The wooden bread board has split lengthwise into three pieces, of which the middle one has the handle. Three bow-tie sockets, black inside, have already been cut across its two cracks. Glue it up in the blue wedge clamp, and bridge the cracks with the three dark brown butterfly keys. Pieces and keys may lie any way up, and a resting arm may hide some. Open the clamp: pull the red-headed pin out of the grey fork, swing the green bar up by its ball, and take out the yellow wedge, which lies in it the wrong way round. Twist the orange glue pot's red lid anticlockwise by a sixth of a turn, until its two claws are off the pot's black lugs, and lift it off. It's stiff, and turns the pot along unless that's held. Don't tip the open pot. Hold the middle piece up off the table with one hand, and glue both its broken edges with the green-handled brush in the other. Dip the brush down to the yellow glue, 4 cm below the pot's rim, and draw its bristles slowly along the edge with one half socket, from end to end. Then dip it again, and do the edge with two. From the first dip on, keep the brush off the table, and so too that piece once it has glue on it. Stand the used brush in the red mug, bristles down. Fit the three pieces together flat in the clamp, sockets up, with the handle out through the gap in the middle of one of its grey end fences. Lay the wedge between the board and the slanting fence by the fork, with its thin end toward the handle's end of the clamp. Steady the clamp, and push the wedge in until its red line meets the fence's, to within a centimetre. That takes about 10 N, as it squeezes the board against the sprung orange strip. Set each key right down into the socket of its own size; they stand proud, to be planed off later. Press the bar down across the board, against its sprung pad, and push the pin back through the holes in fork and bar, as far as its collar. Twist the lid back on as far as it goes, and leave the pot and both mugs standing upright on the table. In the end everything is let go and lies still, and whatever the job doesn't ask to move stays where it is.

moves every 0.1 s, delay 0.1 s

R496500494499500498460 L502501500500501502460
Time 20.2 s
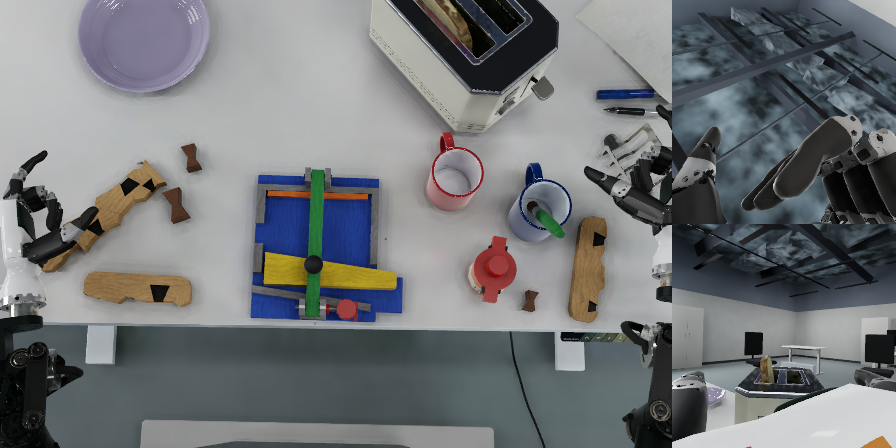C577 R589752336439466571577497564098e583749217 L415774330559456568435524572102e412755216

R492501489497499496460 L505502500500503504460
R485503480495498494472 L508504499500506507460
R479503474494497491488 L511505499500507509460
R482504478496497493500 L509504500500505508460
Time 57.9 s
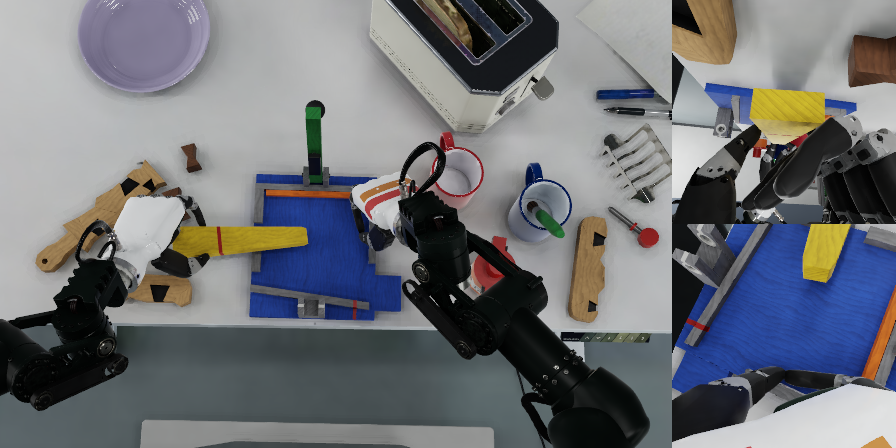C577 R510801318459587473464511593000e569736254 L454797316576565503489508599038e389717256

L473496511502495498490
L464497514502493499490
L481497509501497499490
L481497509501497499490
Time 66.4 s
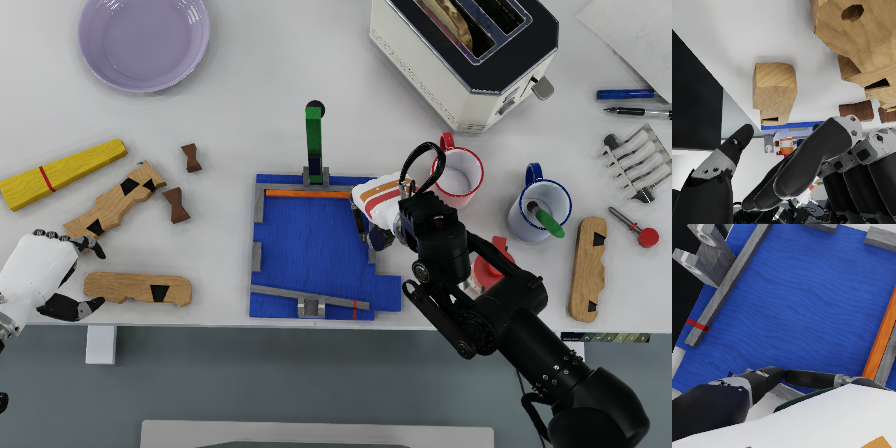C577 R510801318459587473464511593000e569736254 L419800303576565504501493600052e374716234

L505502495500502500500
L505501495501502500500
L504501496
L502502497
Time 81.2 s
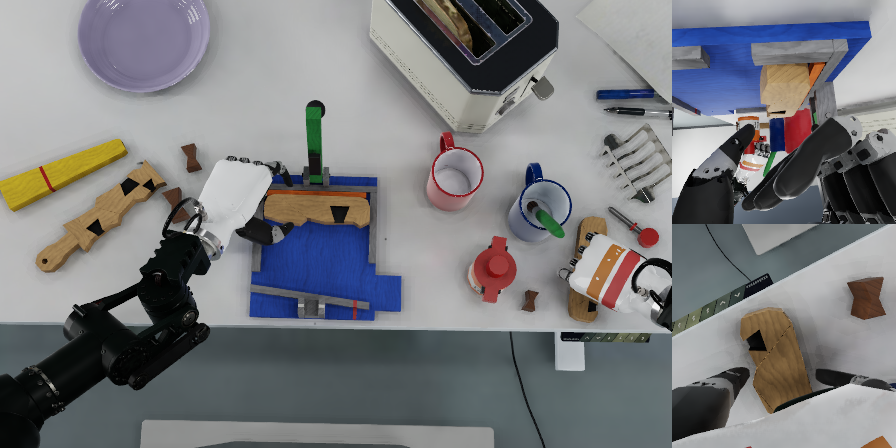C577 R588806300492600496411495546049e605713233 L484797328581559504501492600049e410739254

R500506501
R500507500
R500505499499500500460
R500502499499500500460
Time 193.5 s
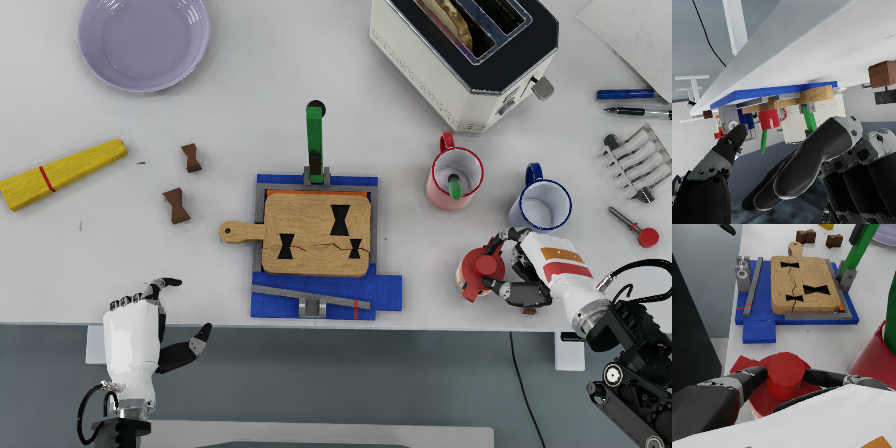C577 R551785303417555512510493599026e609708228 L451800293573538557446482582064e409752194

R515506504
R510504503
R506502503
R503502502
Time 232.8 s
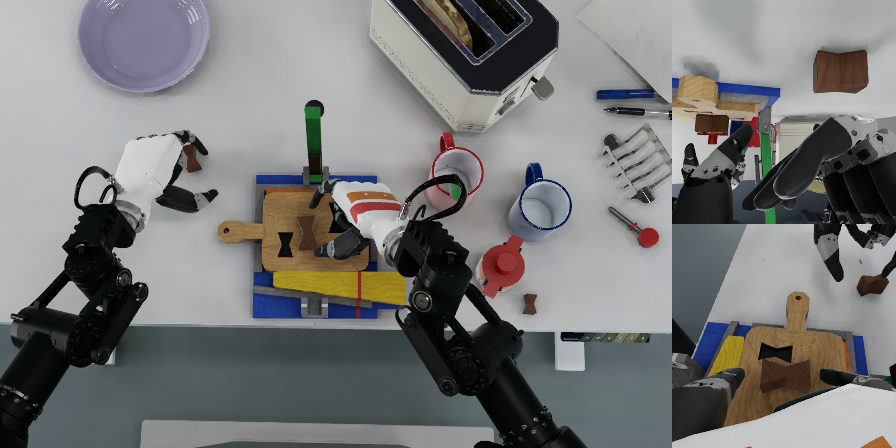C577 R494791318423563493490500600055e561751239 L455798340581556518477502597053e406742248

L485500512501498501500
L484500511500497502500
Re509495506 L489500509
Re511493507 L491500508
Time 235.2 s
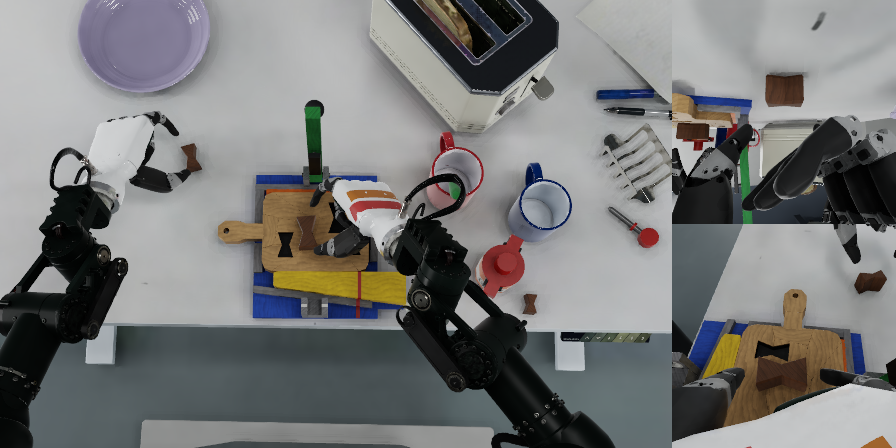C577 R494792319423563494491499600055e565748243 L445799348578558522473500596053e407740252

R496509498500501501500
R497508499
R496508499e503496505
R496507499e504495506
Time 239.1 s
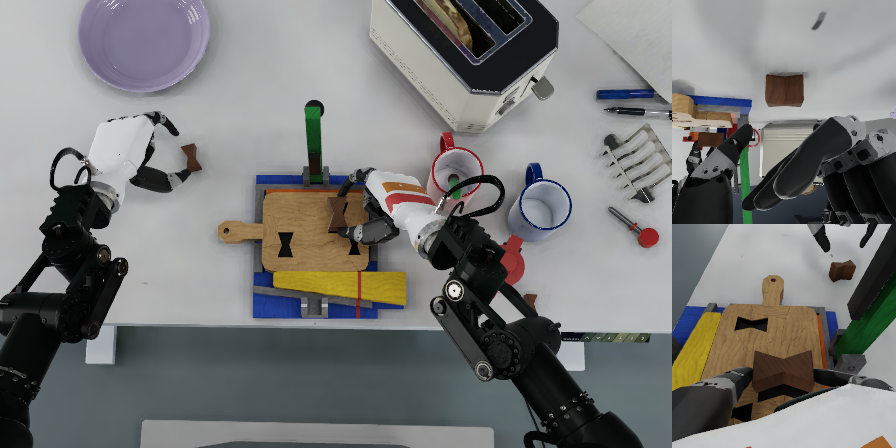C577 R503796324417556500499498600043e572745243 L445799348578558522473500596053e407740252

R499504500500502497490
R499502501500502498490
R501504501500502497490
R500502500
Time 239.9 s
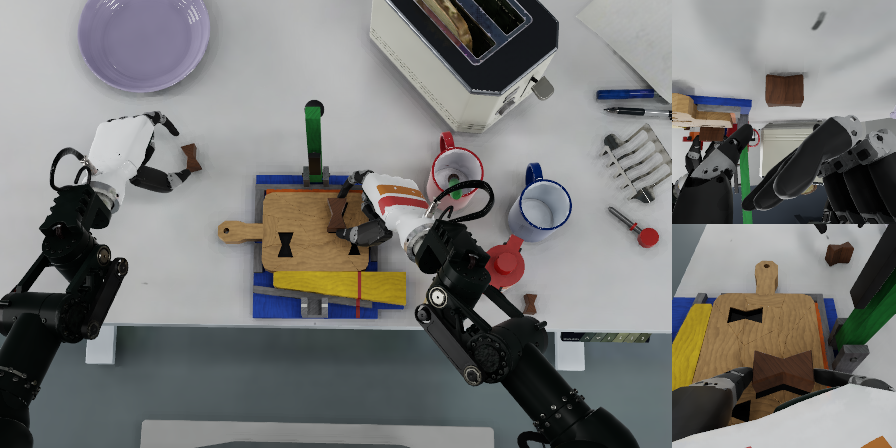C577 R503798324421561503503498600043e570745244 L445799348578558522473500596053e407740252

R501504500
R500503500
R501503500
R501502499
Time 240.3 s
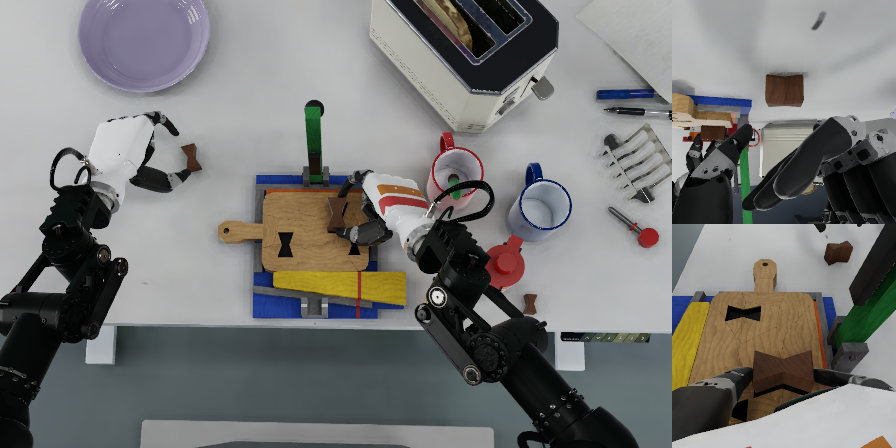C577 R503799325420560504503497600043e570745244 L445799348578558522473500596053e407740252

R502502499
R502502499
R501502499
R501502499
R501502499
R501502499
R501500499
R501499499
R501498500
R500496500
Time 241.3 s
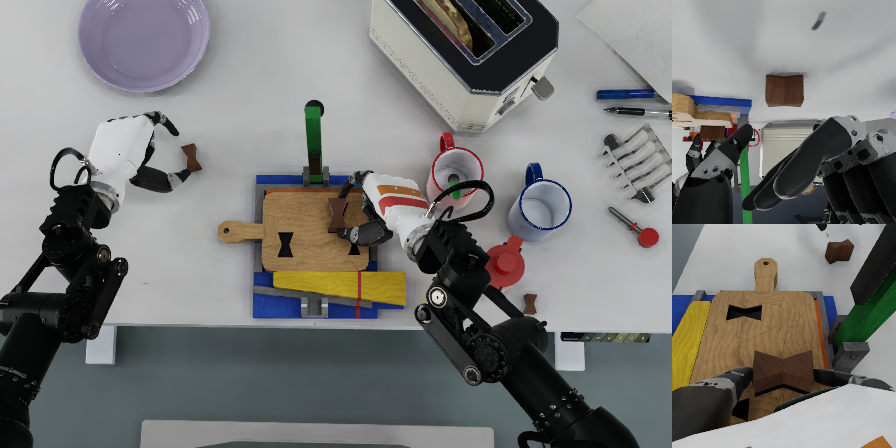C577 R503799324421561503503498600043e570745244 L445799348578558522473500596053e407740252

R500495500
R501496500
R501498501
R499497501
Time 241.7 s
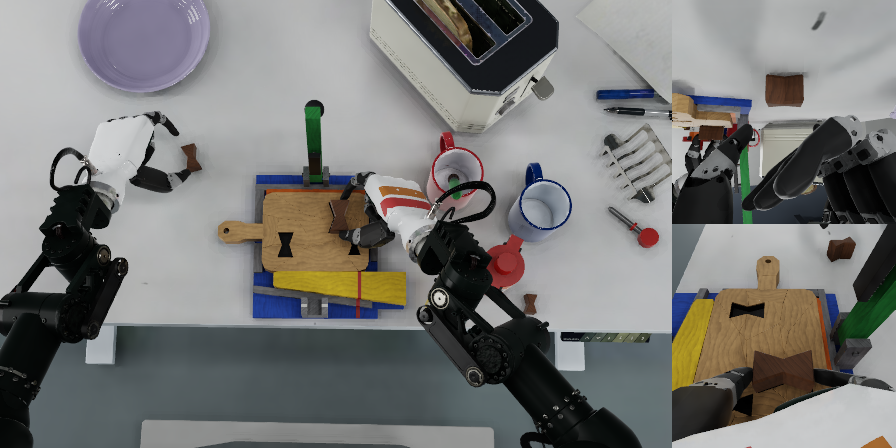C577 R504798324421562503502498600043e571745244 L445799348578558522473500596053e407740252

R499498501
R499500502
R499502502
R499503501e502496504
Re502496504
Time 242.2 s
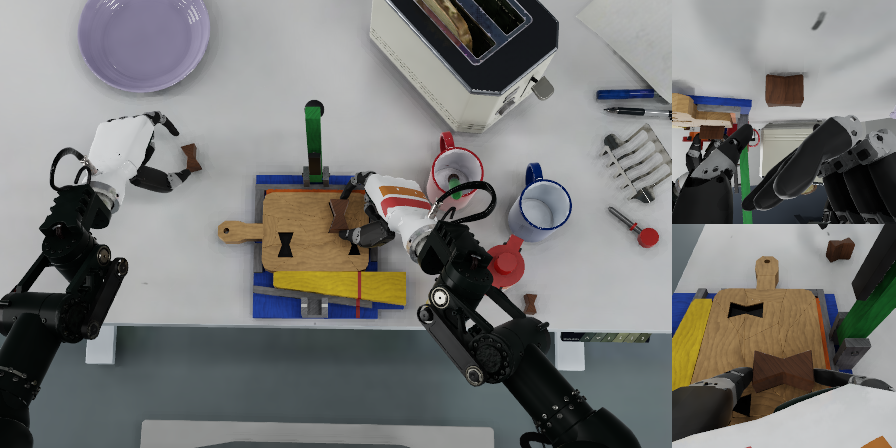C577 R503799324421561504503498600043e571745244 L445799348578558522473500596053e407740252

hold
hold
hold
R500501500
R500503500
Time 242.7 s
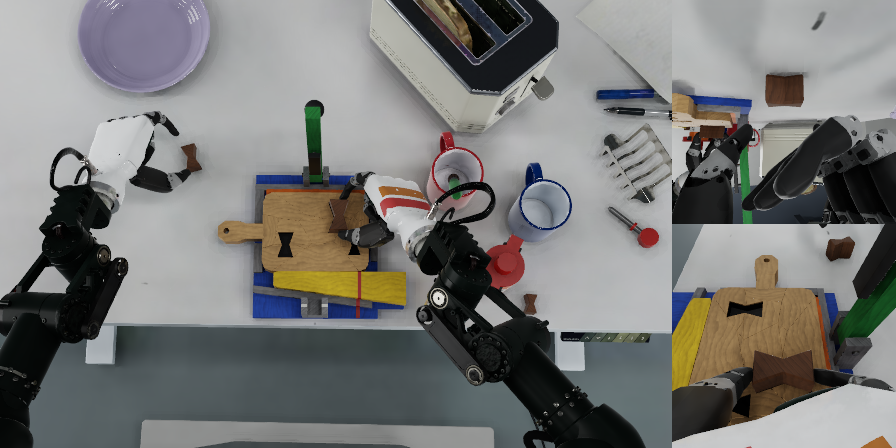C577 R503799324421561504503498600043e571744245 L445799348578558522473500596053e407740252

R500504500
R501505500
R501503500500500500520
R500502500500500499520
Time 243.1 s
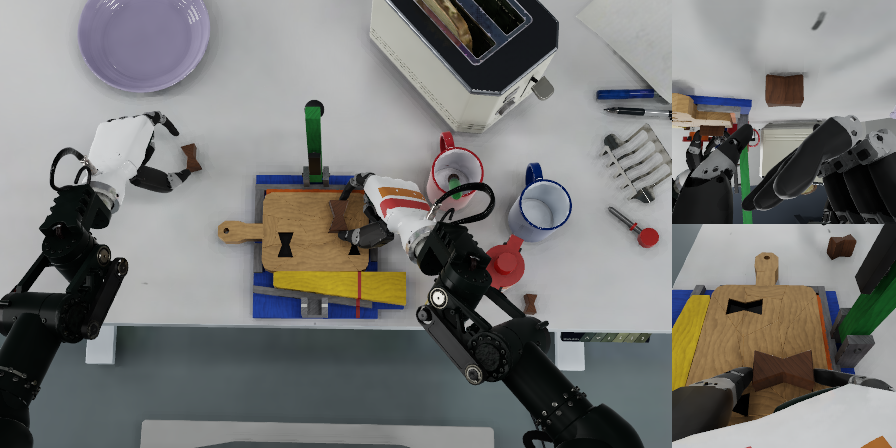C577 R503800324421561503502498600043e571744245 L445799348578558522473500596053e407740252

R500501500500500499516
R499499500500500500506
hold
R499498501
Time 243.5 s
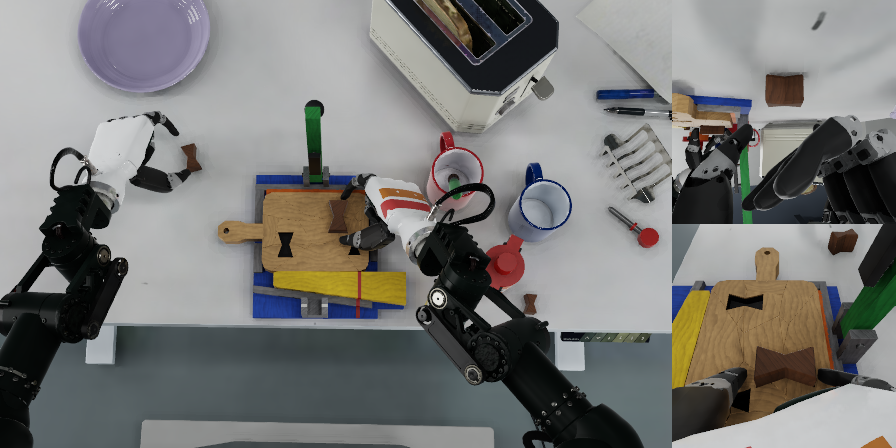C577 R504801324421562503502498600052e571744245 L445799348578558522473500596053e407740252

R499499501
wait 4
R501496500 L501505500
R502492500 L502510501
R507485495 L504515501
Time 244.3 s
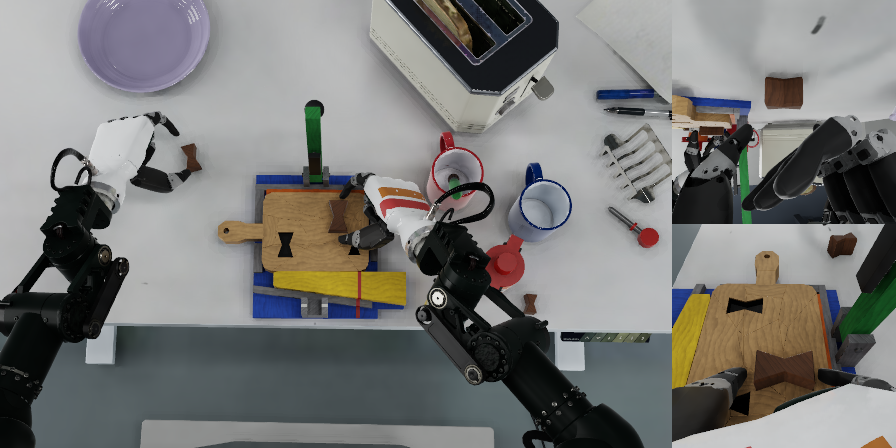C577 R504800324421561503502498600052e572744245 L446801348578558522473500596053e408740252

R510481490500501500500 L505517501
R515482482501502500488 L504513500
R518484476501502499488 L502508500
R516490480 L501504501
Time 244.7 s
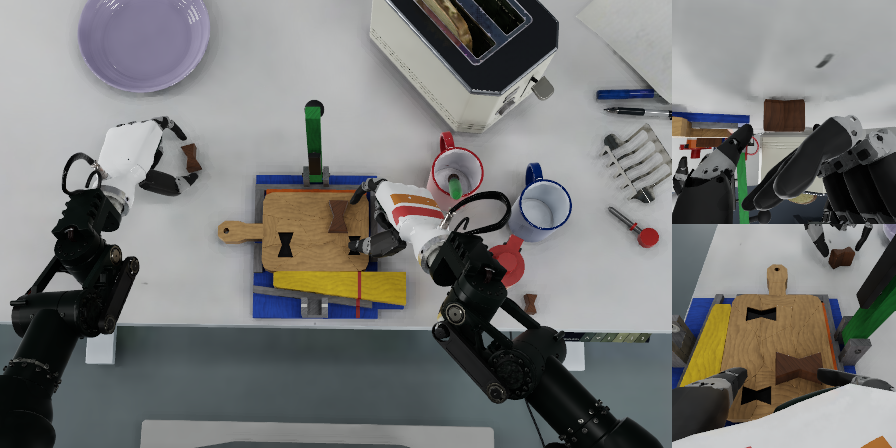C577 R508792319421562505504497600049e578743240 L447806348578558522473500596053e413741254

R517492480500502500500 L501502500500500501460
R522493475 L501501500500500501460
R523495473500502499500 L501500500500501500471
R526495475 L500501499500501500471
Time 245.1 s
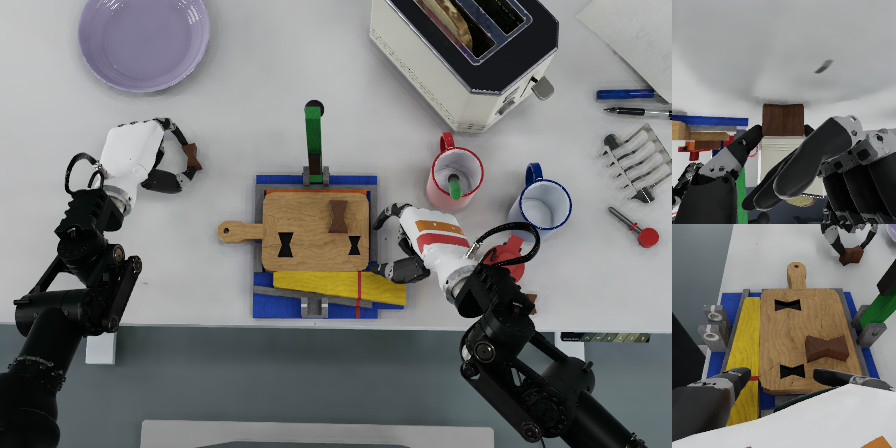C577 R515788310422562507506496600046e587741232 L447807349578558522473500596033e415741255

R528494476500501499500 L500501499500500500471
R529494477501502499500
R529496479
R531497480
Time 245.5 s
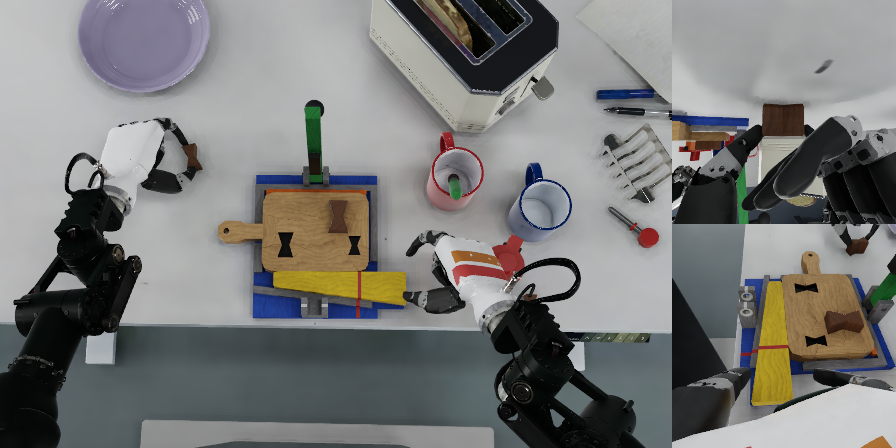C577 R526785300422562510509495599046e597736221 L447807349578558522473500596033e415741255

R532497481500501499500
R533499483
R534500485
R534501486499501500500
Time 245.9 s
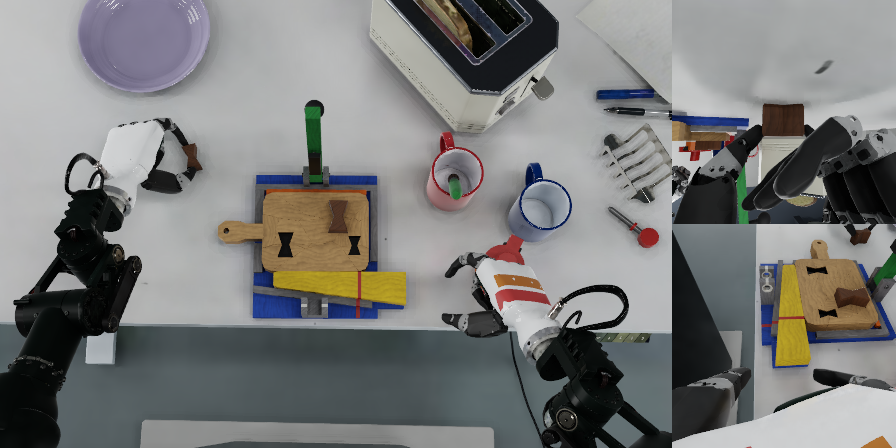C577 R539784293423562511509494599046e604727212 L447807348578558522473500596033e415741255

R535504489
R537508492499501501500
R536509494
R535514498498501502500
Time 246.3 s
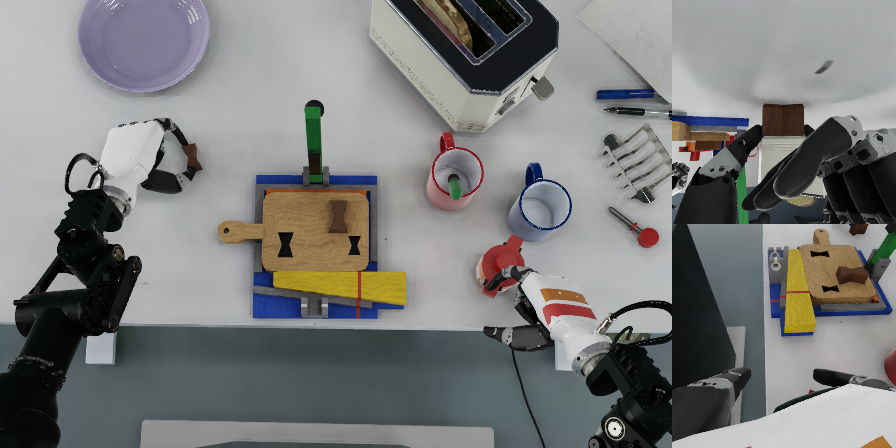C577 R552785289421561511510494599046e608718206 L447807348578558522473500596033e415740255

R532517502498501503500 Le497496503
R529517503498501502500 Le497496503
R516510502
R511510504499500502500
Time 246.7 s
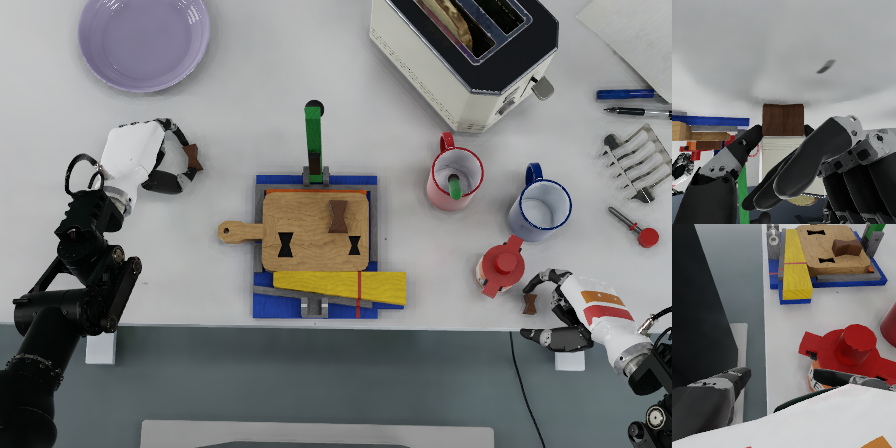C577 R564791290420558510510497599046e609718205 L448807348578558522473500596033e414740255

R510511505499499503500
R511512505
R508510505499500501500
R506508503
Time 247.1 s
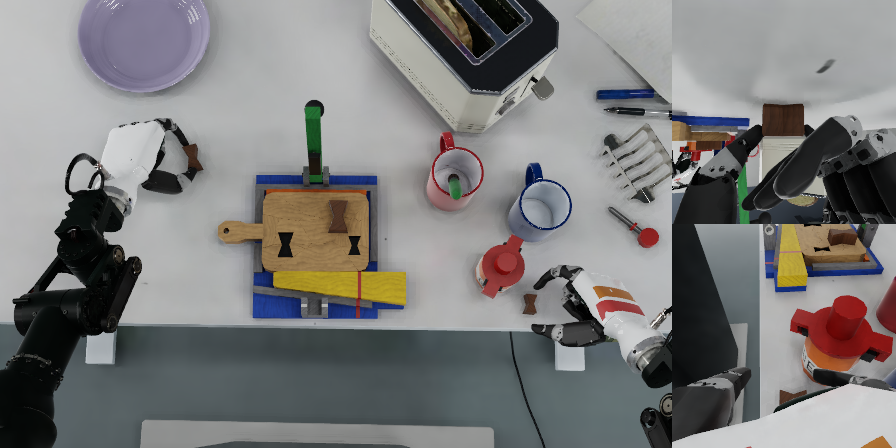C577 R569795292418556509510498599046e608720207 L448807348578558522473500596033e414740255

R504505502500500501500
R503505502
R502506502499500501500
R502506502
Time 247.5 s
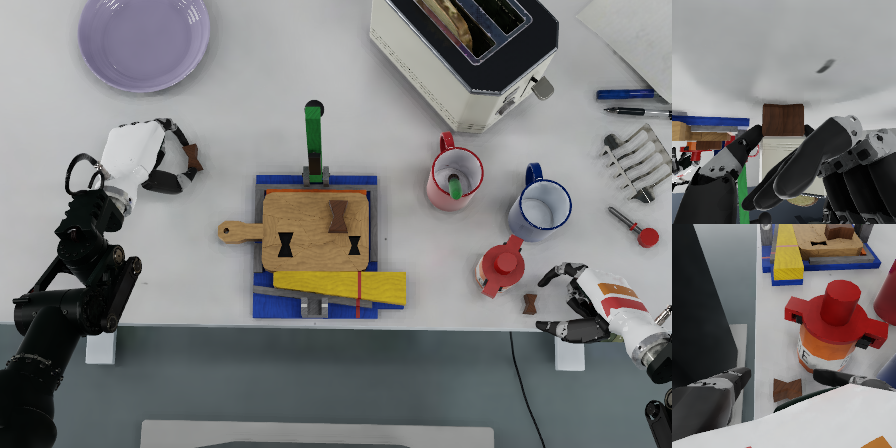C577 R570797293417555509510499599046e607723209 L448807348578558522473500596033e414740255

R503506503499500501500
R502505502
R501503501
hold
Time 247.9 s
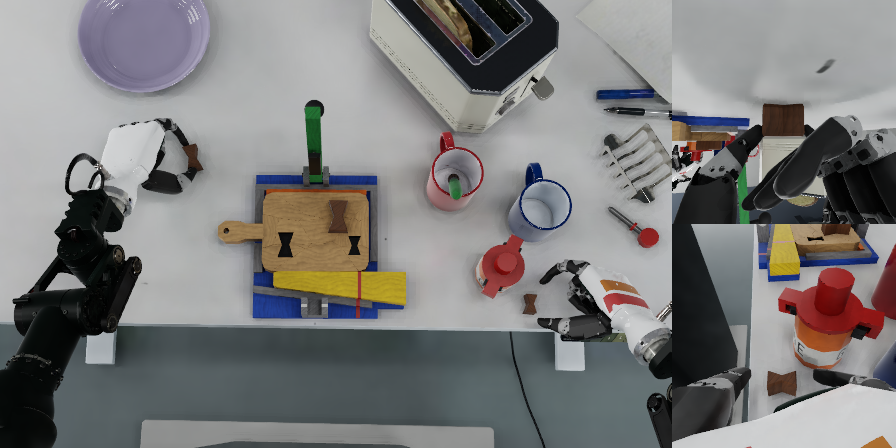C577 R572799294416554509510500599046e606724210 L448807348578558522473500596033e414740255

hold
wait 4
L500496500
L500491500
L505484496501501500490
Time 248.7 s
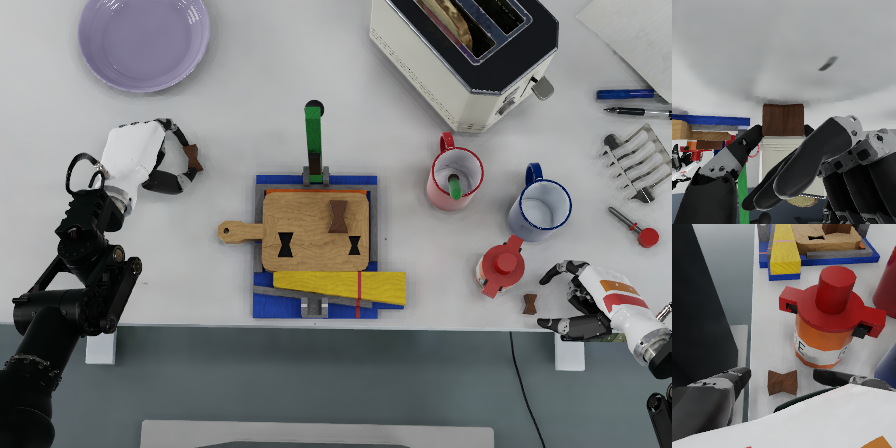C577 R572799294416554509510500599046e606724210 L448806348578559522473500596033e412740255

L510480491501502500490
L518481484500504499490
L523484480500505499490
L521488481500504499490
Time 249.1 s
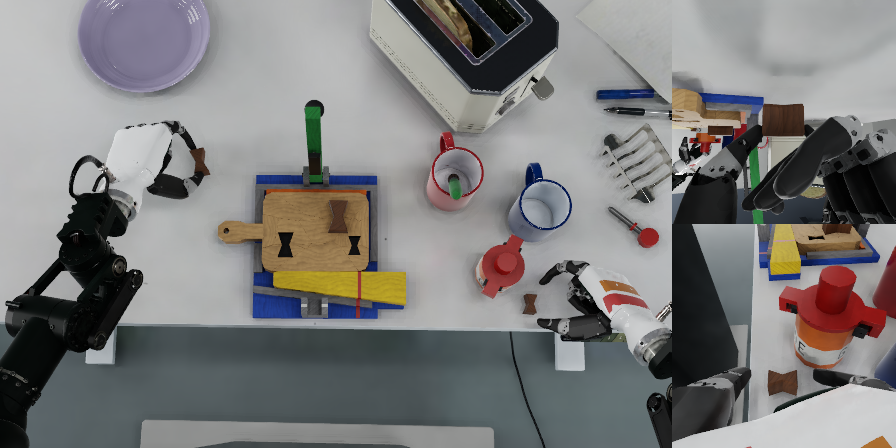C577 R572799294416554509510500599046e606724210 L453799343579559519477500597033e406740251

L522491480500504499490
L524493477500505499490
L527494475500506499490
L517496484500503499490
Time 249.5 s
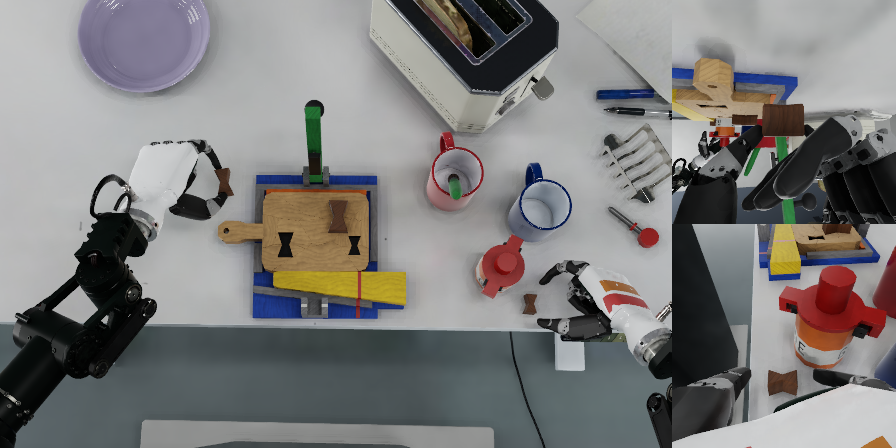C577 R572799294416554509510500599046e606724210 L462795335580559514484499599033e403741247

L518499484500504499490
L523500478499505500490
L526500475499506499490
L519499483500504498490
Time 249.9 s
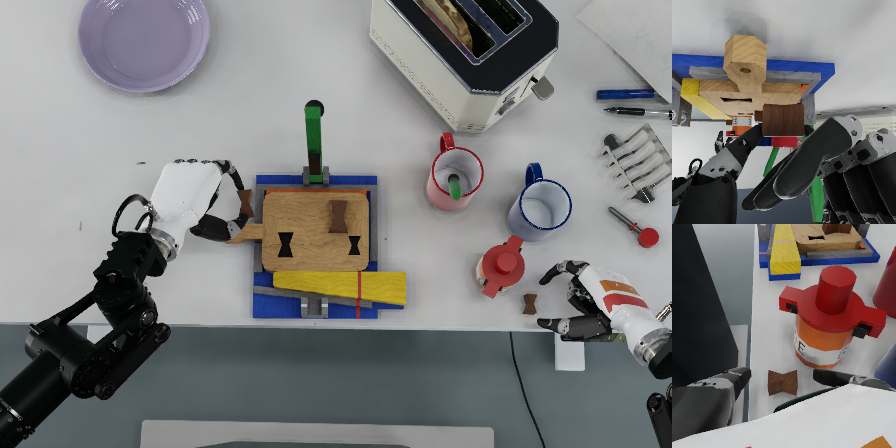C577 R571799294416554509510500599046e606724210 L470794327580559508490499600033e402742245

L515502487499503499490
L516504487499504499490
L516504486499504499490
L512503488
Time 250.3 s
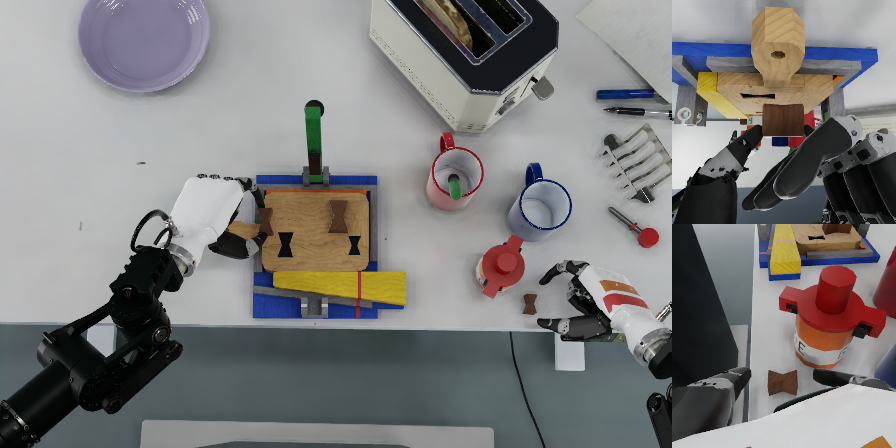C577 R571799294416554509510500599046e606724210 L476795321581559504496500600033e403743244

L510502491500502499490
L508502493
L507502494499502499490
L507502494
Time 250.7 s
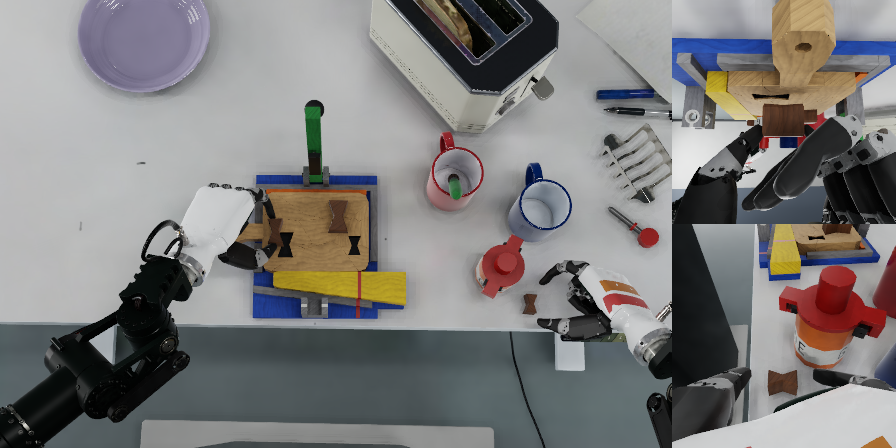C577 R571799294416554509510500599045e606724210 L479796318581559502498499600033e404744243

L507502494e504504496
L507502494500502499490e504505496
L506502495
L503501497
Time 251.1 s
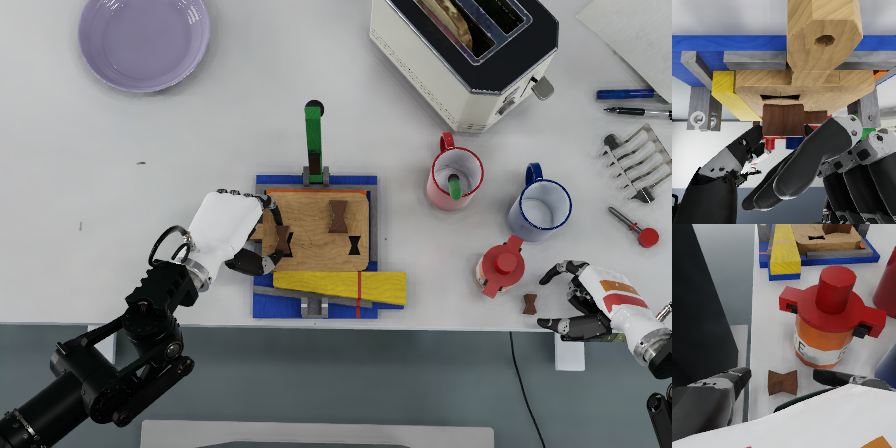C577 R571799294416554509510500599045e606724210 L481797316581559500501499600033e405745242

L502501499
hold
hold
hold
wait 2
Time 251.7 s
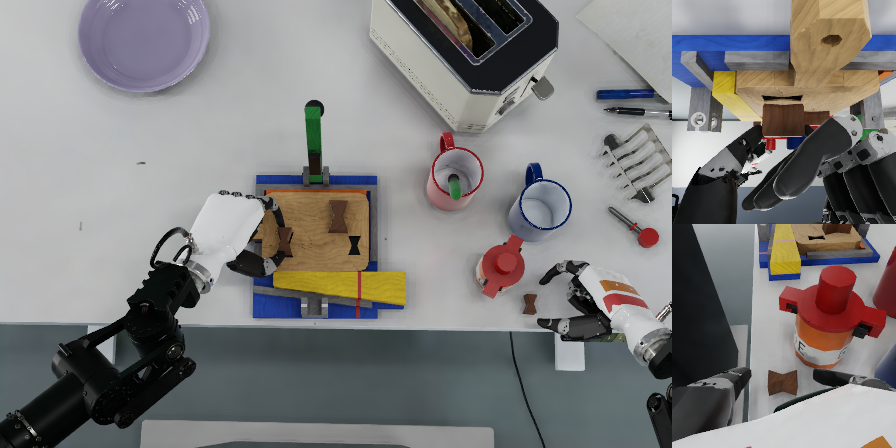C577 R571799294416554509510500599045e606724210 L482797315581558499501500600033e405746242

hold
hold
L500501500498500500490
L499503500495499500490
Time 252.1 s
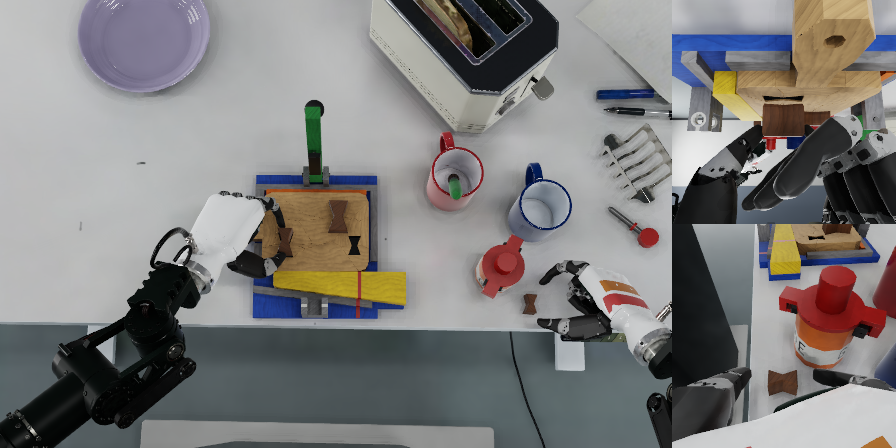C577 R571799294416554509510500599045e606724210 L482797315582558499501500600033e405745242

L499504500497499500490
L499503501
L500503500
L500504500
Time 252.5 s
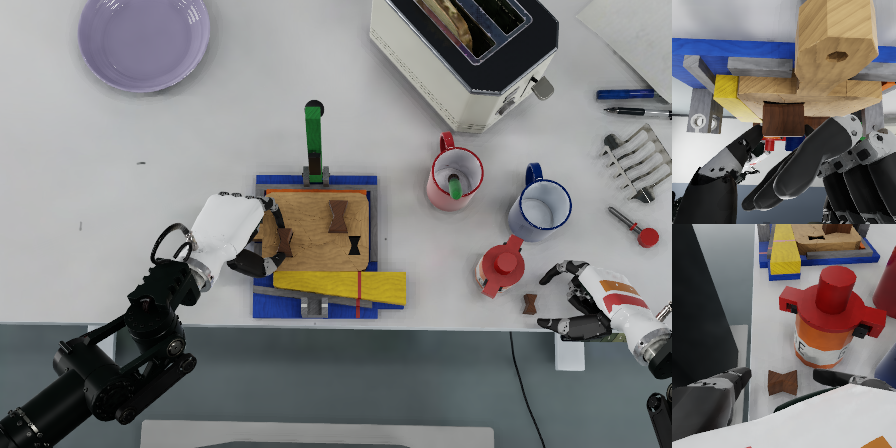C577 R571799294416554509510500599045e606724210 L482799316582558498500503600033e406745242

L500503499
L500502499
L500501499
L500501499
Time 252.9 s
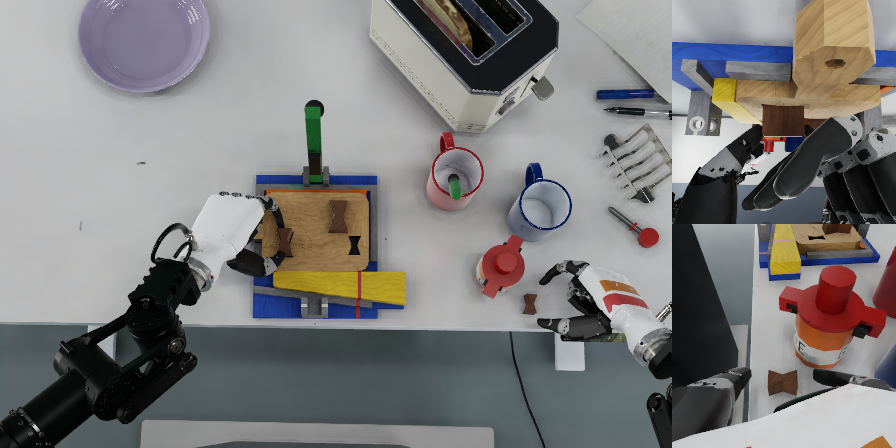C577 R571799294416554509510500599045e606724210 L482799316582558498500503600033e406746242

L500501499
L500501499
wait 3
L500503499
L500504499
L500505500
L500505500
L500503500500500500520
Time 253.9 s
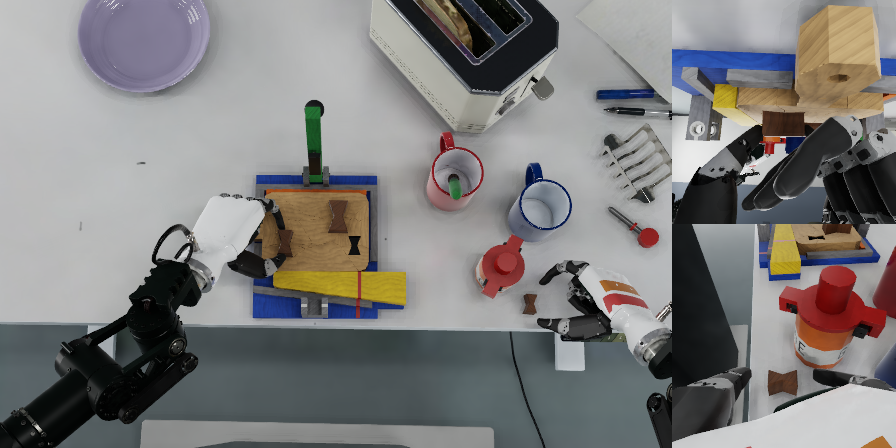C577 R571799294416554509510500599045e606724210 L482801315582558498500504600033e406746242

L500501500500500500520
L500501500500500500516
L500500500500500500506
hold
